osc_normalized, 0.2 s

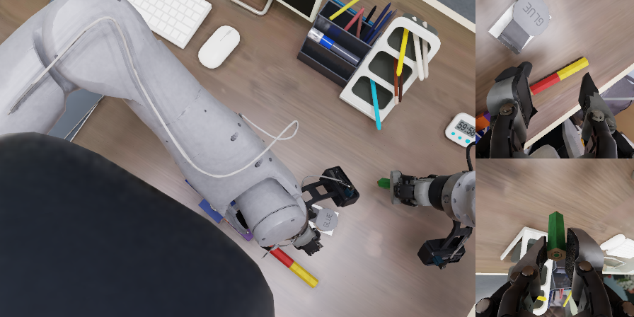R 428 -242 172, 2 34 -94, -60 76 26, 19. L 270 -157 121, 7 -42 -91, -45 -82 34, 45. Camera 194 -44 967, 15 9 -98, 54 -84 0

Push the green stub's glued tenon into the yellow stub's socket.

[0.000, 0.003, 0.000, 0.005, 0.000, -0.002, 1.00, -0.050, -0.017, -0.011, 0.019, -0.066, -0.210, 0.24]
